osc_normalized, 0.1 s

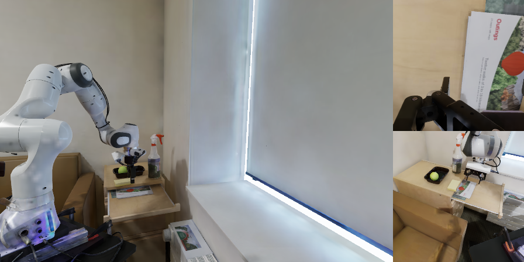R 574 119 62, 4 6 -100, 59 81 7, 89. Camera -373 -820 533, 88 46 -13, 47 -88 2

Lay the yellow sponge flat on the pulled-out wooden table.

[0.063, 0.127, 0.016, -0.006, 0.002, 0.005, -0.99]
